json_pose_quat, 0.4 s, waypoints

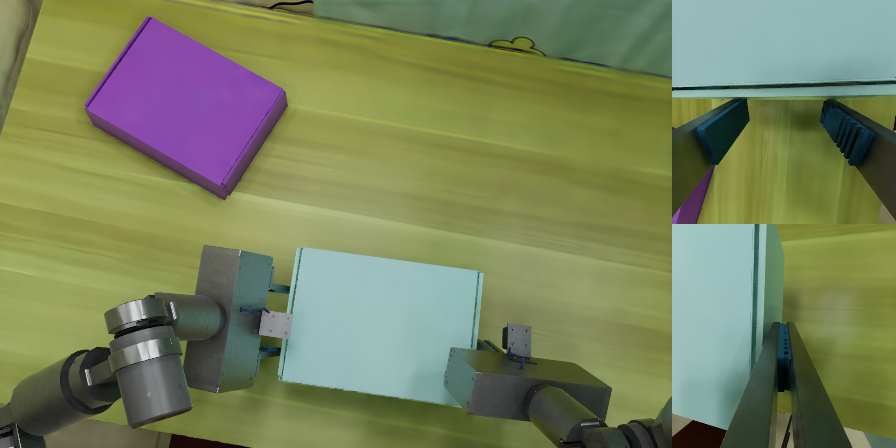R 304 -186 103, 35 22 -91, 6 -97 -22, 0. L 303 63 96, 17 -30 -94, -98 -1 -18, 65. Camera 181 -30 1064, 25 4 -97, 16 -99 0
{"right": {"position": [0.304, -0.186, 0.103], "rotation": [0.112, -0.977, -0.009, -0.181], "gripper": 0.000}, "left": {"position": [0.303, 0.063, 0.096], "rotation": [0.044, 0.689, -0.703, 0.170], "gripper": 0.065}}

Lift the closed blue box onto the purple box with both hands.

{"right": {"position": [0.334, -0.137, 0.116], "rotation": [0.147, -0.975, 0.019, -0.165], "gripper": 0.001}, "left": {"position": [0.346, 0.106, 0.112], "rotation": [0.046, 0.672, -0.720, 0.165], "gripper": 0.066}}
